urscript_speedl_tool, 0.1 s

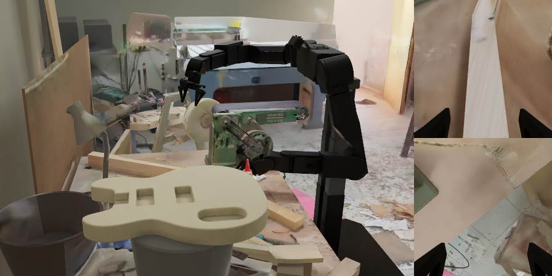R -81 542 1973, -21 97 -15, -86 -11 49, 69. L 103 760 1621, -84 51 16, 19 0 98, 61. Camera 803, 0 34 94, 100 0 0

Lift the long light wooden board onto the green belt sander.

speedl(in_tool([0.031, -0.004, 0.029, -0.04, 0.29, -0.71]), a=5) # right
rq_move(76) # right
speedl(in_tool([-0.006, 0.001, 0.001, 0.00, 0.00, 0.00]), a=5) # left
rq_move(105) # left
